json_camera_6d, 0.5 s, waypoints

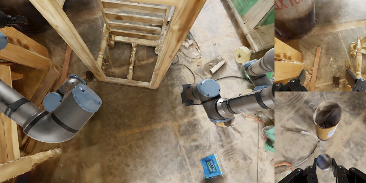R 771 107 1080, -21 54 82, -87 -49 10, 35. L -590 -338 711, -2 -29 96, 99 -10 -1, 88. Camera 1229, -1 -20 -98
{"right": {"position": [0.771, 0.107, 1.080], "rotation": [-0.452, 0.687, -0.569, -0.868, -0.487, 0.101], "gripper": 0.035}, "left": {"position": [-0.590, -0.338, 0.711], "rotation": [-0.099, -0.952, -0.290, 0.995, -0.102, -0.005], "gripper": 0.088}}

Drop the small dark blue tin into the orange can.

{"right": {"position": [0.699, 0.199, 1.002], "rotation": [-0.709, 0.471, -0.524, -0.623, -0.766, 0.155], "gripper": 0.000}, "left": {"position": [-0.590, -0.338, 0.711], "rotation": [-0.099, -0.952, -0.290, 0.995, -0.102, -0.006], "gripper": 0.088}}
